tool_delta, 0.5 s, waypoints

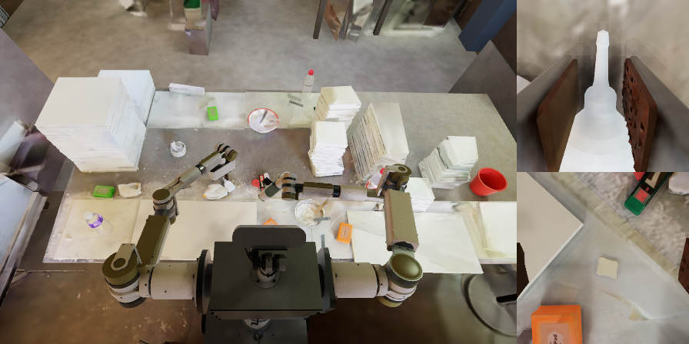R 76 1213 622, -23 94 26, 73 0 68, 84. L -152 1357 771, 0 100 -1, 78 0 63, 22. Camera 1368, 2 85 52, 100 -3 0

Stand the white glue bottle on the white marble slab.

R500500500500500500499 L501500477500500499478
